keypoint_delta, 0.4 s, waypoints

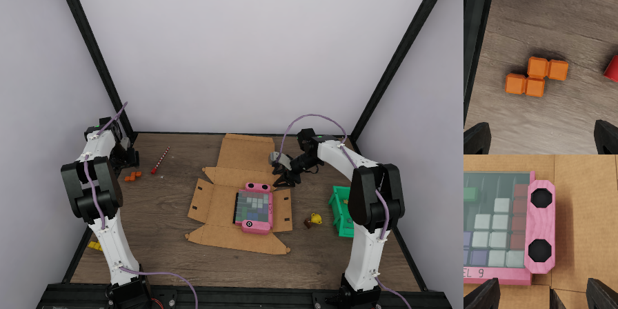R 180 701 524, -62 78 4, 8 2 100, 55. L -408 711 579, -6 97 24, 96 -1 27, 67. Camera 804, 1 73 68, 100 -1 0

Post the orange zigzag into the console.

R500500500500500495500500504 L492516496500502499493499491
